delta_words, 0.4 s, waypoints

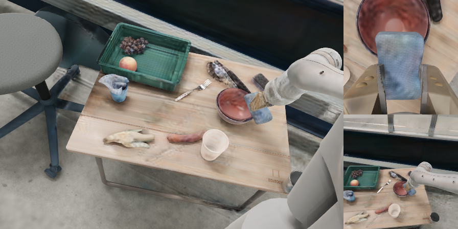R 387 709 544, -9 96 25, 94 -1 35, 55. Camera 859, 10 82 56, 99 -12 0

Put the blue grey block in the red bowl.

R left 37 down 16 away 60 tipaway 3 tipleft 2 close 41
